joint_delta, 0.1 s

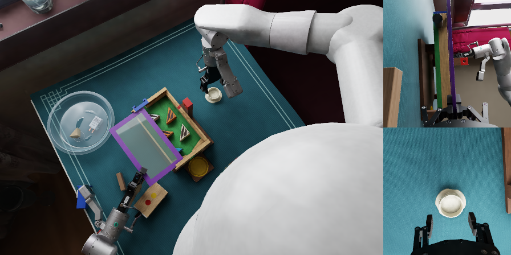R joints 72 35 -99 -69 -17 -53 68, 411 -209 64, -21 1 -98, 2 100 0, 58. L joints 15 47 37 -78 -100 22 -54, 275 143 74, 53 -85 -1, 0 -1 100, 5. Camera 124 56 916, 22 -14 -97, -52 -86 0

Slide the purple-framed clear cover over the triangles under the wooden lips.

R500500500500500500500499 L495489503502505497502495
